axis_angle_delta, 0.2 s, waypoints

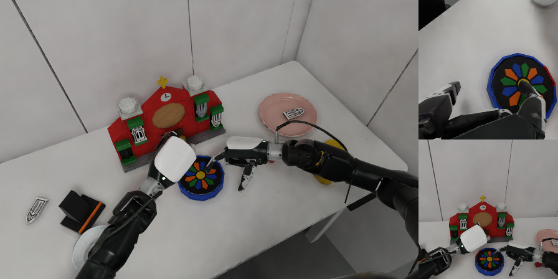R 434 -84 56, -26 60 -76, 82 55 15, 90, tips -13 94 178, -11 208 177, -9 118 108, -35 125 113, -59 129 105. L 537 4 109, 67 -21 -71, 12 -91 39, 44, tips 9 116 182, 9 183 180, 12 122 112, 39 125 116, 64 129 106. Camera 92 140 789, 53 -28 -80, -46 -89 0

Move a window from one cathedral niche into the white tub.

right position: 1.0 -3.4 -0.7; rotation: -0.64 -0.72 -0.26 12.7; gripper: 7.8; thumb: 0.1 0.5 0.0; index: 0.1 -0.5 0.1
left position: 2.1 -5.8 1.4; rotation: 0.42 -0.89 -0.16 12.6; gripper: 5.3; thumb: 0.0 -0.1 0.0; index: 0.0 0.1 0.0
